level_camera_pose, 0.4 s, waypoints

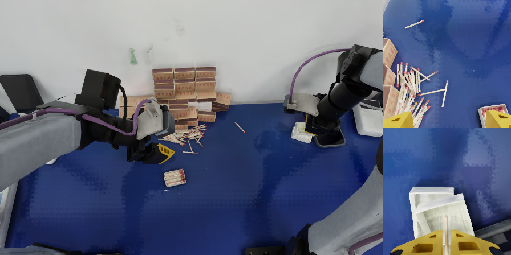R 329 569 303, -8 100 2, 31 1 95, 1. L -43 506 229, 81 58 8, 11 -1 -99, 48. Camera 604, 2 89 46, 100 -2 0
R582642326492600502531501595001 L489626307581558508511499401048

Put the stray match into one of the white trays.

R581643326492600501530502595000
